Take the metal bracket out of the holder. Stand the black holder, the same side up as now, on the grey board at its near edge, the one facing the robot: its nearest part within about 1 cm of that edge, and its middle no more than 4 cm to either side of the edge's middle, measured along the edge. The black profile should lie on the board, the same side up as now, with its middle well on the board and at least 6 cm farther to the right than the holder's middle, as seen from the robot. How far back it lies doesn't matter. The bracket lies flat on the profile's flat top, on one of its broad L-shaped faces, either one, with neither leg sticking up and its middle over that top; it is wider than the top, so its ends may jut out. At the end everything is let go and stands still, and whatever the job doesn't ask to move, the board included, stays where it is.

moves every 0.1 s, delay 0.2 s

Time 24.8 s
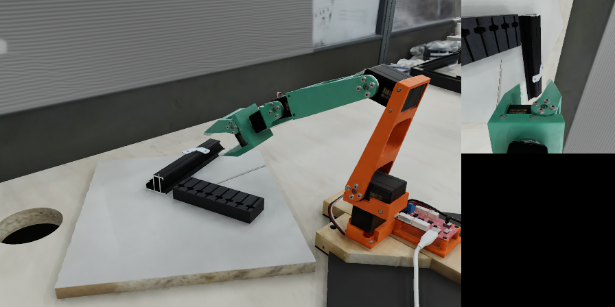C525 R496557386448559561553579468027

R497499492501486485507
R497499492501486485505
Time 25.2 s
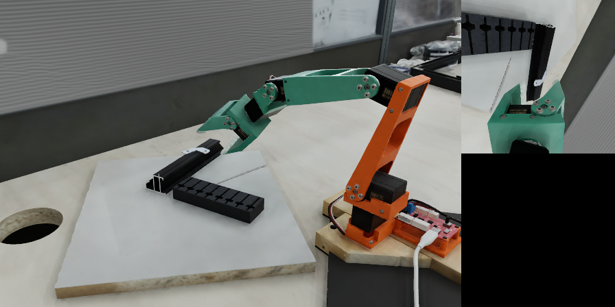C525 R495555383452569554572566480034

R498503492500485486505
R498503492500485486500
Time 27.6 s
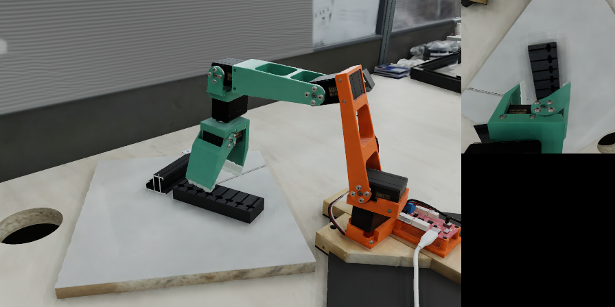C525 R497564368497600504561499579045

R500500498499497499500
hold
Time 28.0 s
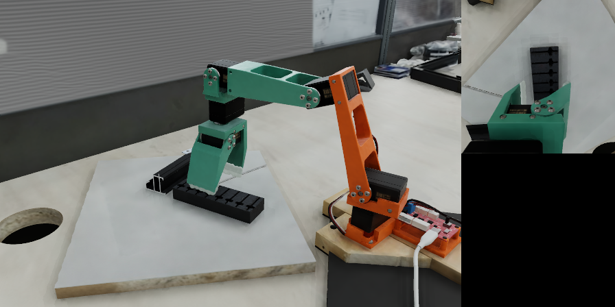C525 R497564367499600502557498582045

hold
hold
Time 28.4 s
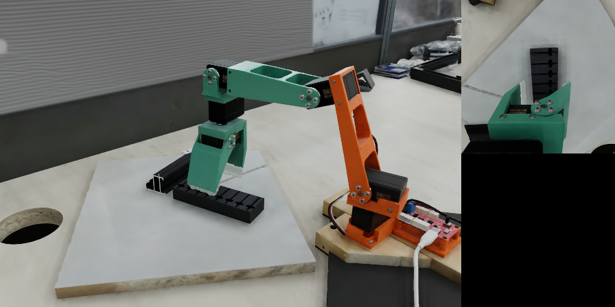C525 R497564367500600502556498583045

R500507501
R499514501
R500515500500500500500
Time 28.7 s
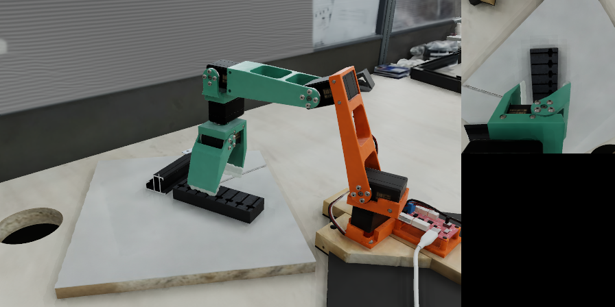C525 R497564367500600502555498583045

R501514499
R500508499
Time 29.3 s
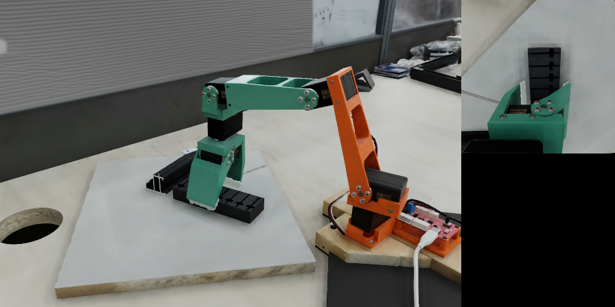C525 R496570366500600502553498585045

R500501500500500500482
R501502500500501500484
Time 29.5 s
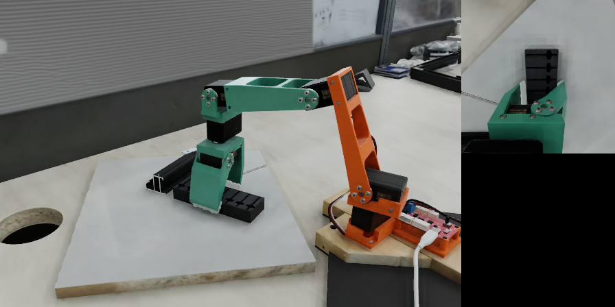C525 R496570366499600503553498585037

R501501500500501500484
R500501500500501500484
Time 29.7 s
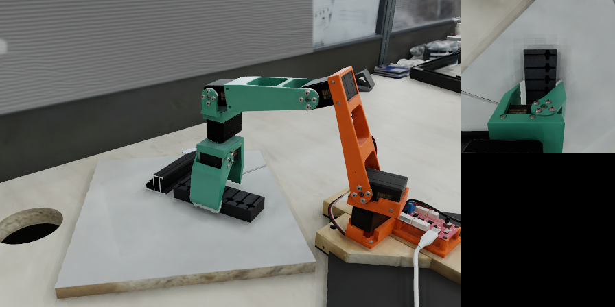C525 R496570366499600503553498585037

R501494501
R501486501
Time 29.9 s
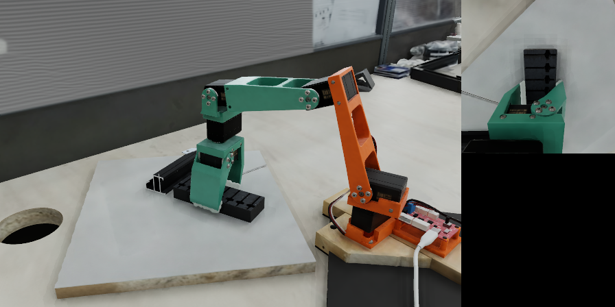C525 R496570366499600503553498585037

R501488501
R499494502
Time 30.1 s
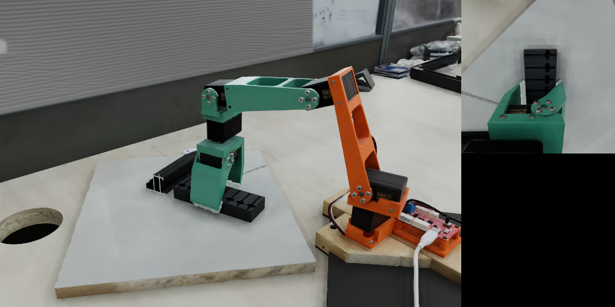C525 R497569365501600501553498585037

R499498501
R499498501
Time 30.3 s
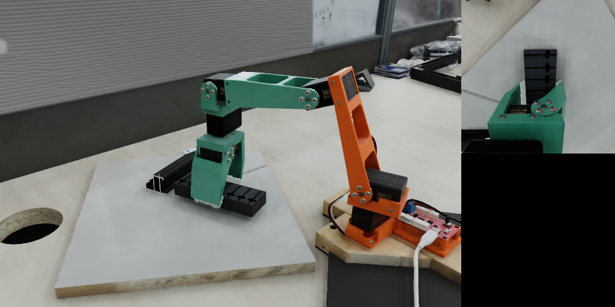C525 R496568366501600502553498585037

R499497501
R500497501
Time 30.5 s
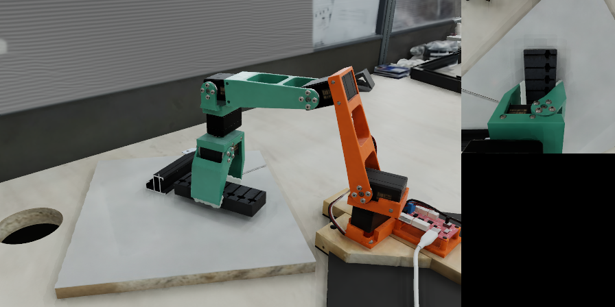C525 R496568366501600502553498585037

hold
hold
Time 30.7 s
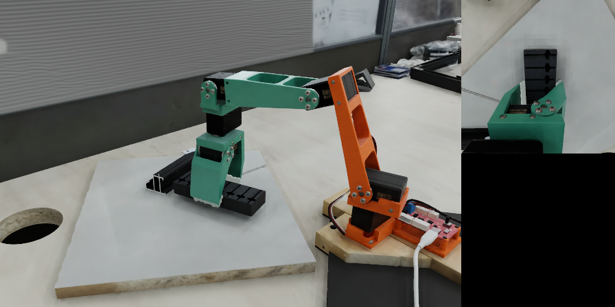C525 R496568366500600502553498585037

R508500500
R515500500
R517501500
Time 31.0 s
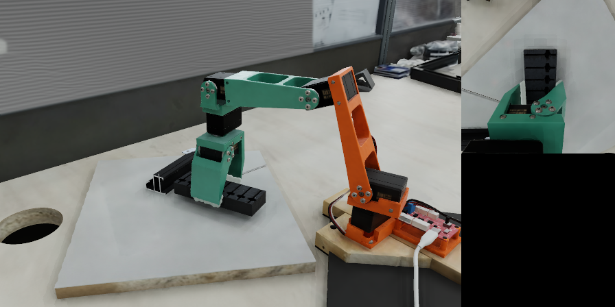C525 R497567365501600502552498585037

R509501500
R507502500
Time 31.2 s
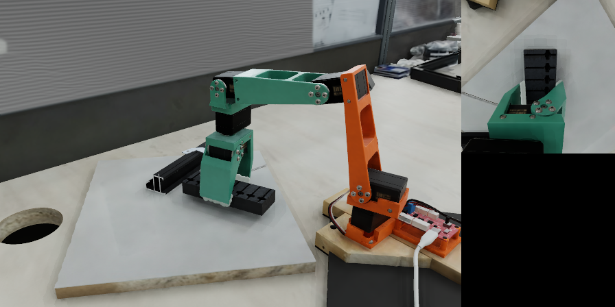C525 R501567365501600502552498585037

R508503499
R507503500
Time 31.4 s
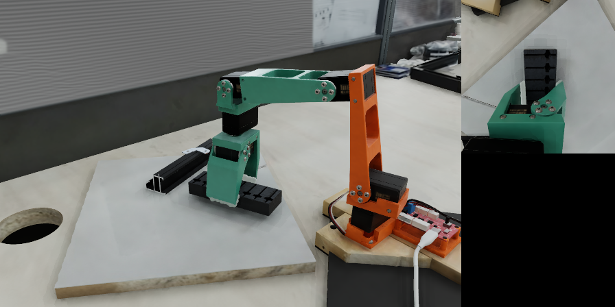C525 R501567365501600502552498585037

R504505500
R503507500
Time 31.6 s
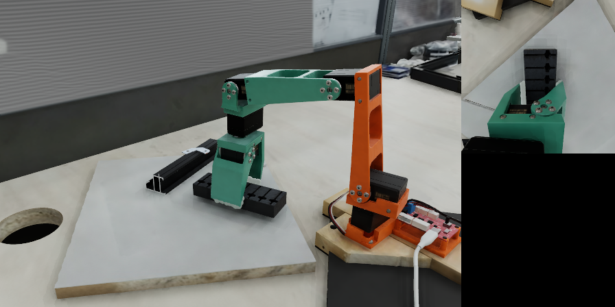C525 R503568365501600502552498585037

R502507500
R501507501
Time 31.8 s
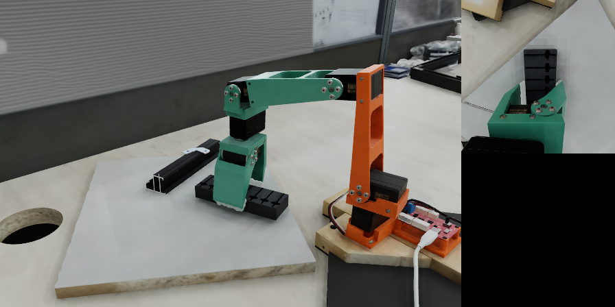C525 R504569365501600502552498585037

R501506500
R502504500
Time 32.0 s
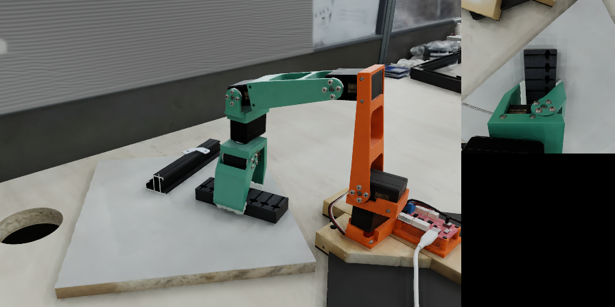C525 R503570365499600503552498585037

R502503500
R502503500
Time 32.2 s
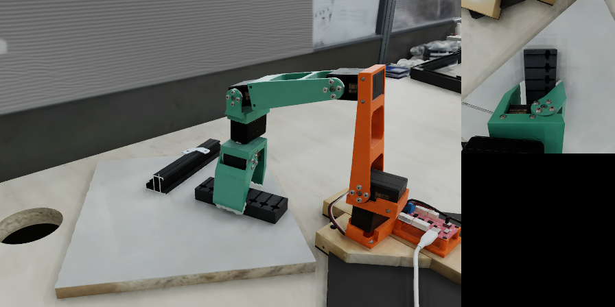C525 R503570365499600503552498585037

R502503500
R502503500
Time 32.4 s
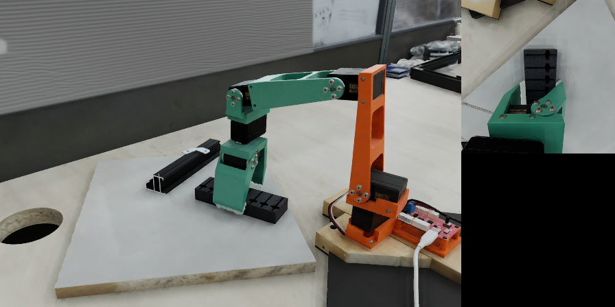C525 R503570365499600503552498585037

R501503500
R501503500
R501502500
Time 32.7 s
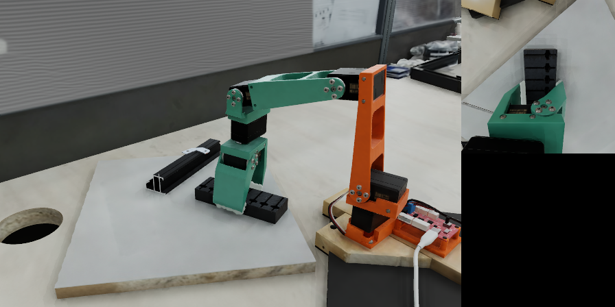C525 R503570365498600503552498585037

R501502500
R501502500
R501502500
R501502500
R501502500
R501502500
R501502500
R501502500499500499514
R501502500499500499512
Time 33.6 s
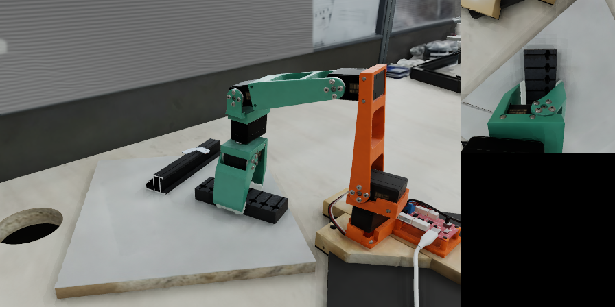C525 R503570365498600504552498585037

R501502500499500499509
R499498500
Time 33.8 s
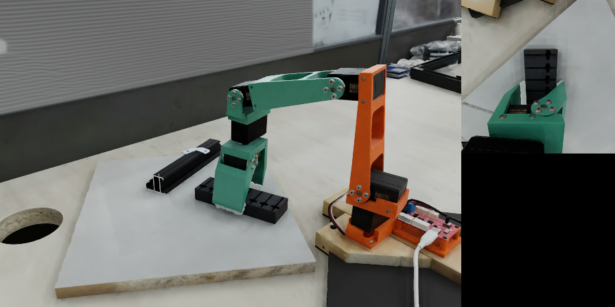C525 R503571365499600503552498585043

hold
hold
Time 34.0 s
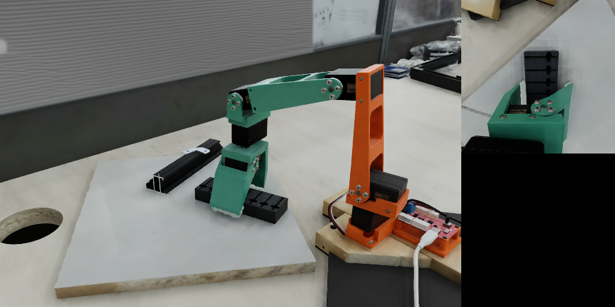C525 R504571365500600502552498585048

hold
R501492501500501500500
R502485503501503501500
R500470504503503504500
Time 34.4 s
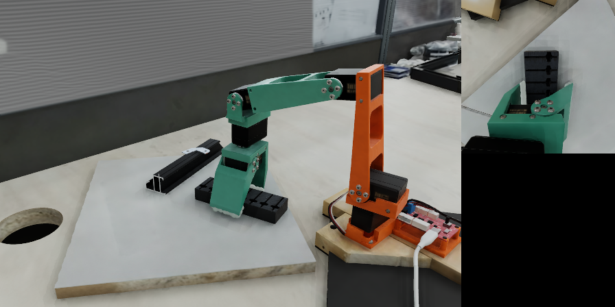C525 R504571365501600502552498585048

R499457503505502506500
R498460503510501511500
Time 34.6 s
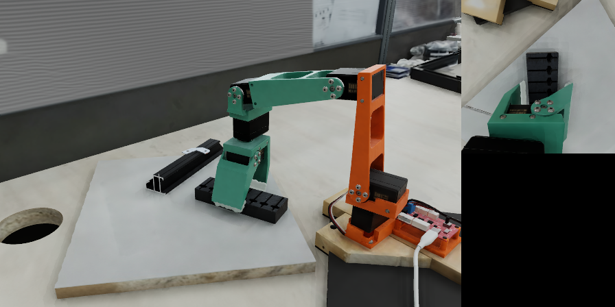C525 R505568365501600501554498584048

R498468502513501515500
R500482501508501509500
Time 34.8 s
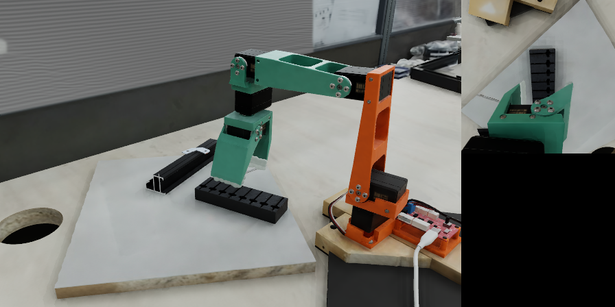C525 R504557366493599508555497584048

R500493500503501503500
hold
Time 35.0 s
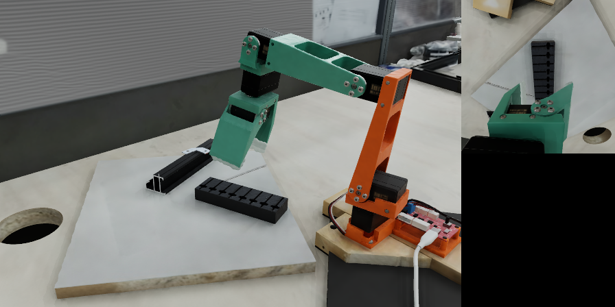C525 R504553366486598514555496583048

hold
hold
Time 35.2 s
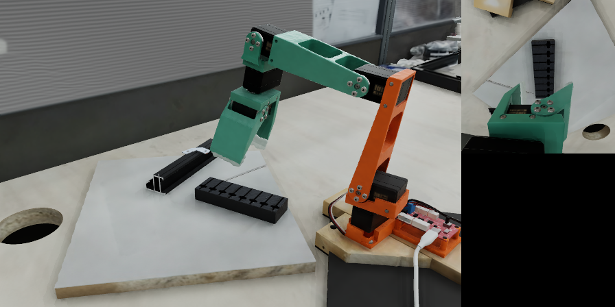C525 R504553366486598514555496583048

hold
hold
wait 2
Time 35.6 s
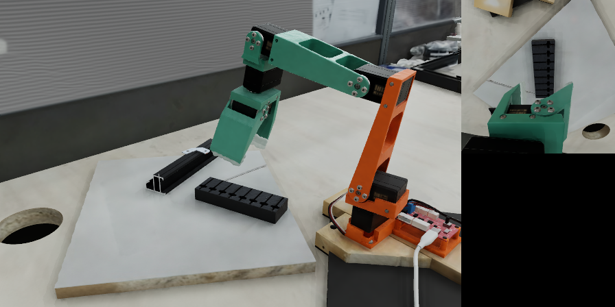C525 R504553366486598514555496583048

hold
hold
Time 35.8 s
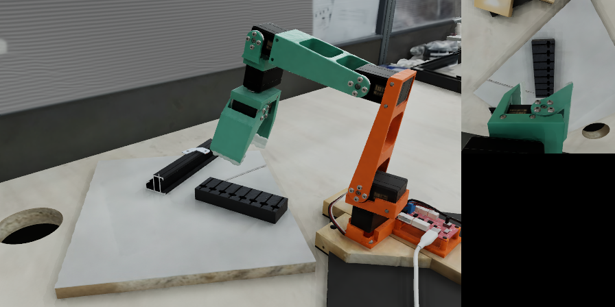C525 R504553366485598514555496583048

hold
hold
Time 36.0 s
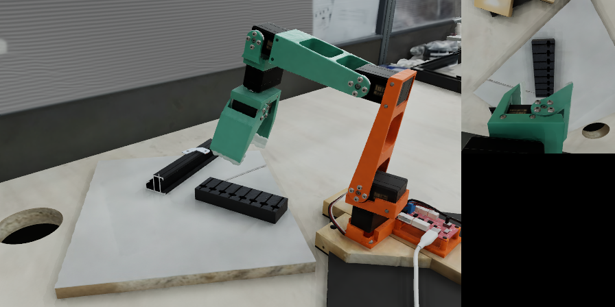C525 R504553366485598514555496583048

hold
hold
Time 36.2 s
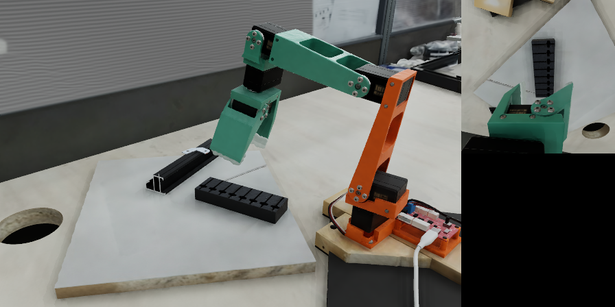C525 R504553366485598514555496583048

hold
hold
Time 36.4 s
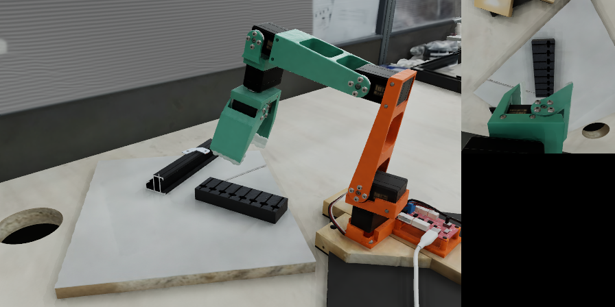C525 R504553366485598514555496583048

hold
hold
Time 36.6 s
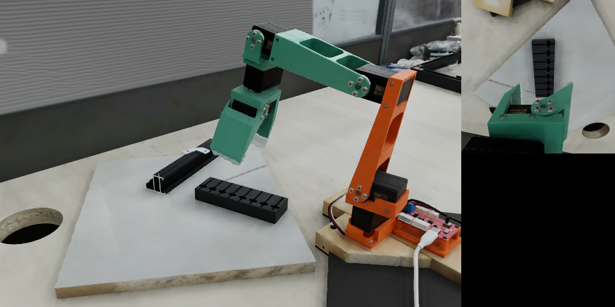C525 R504553366485598514555496583048

hold
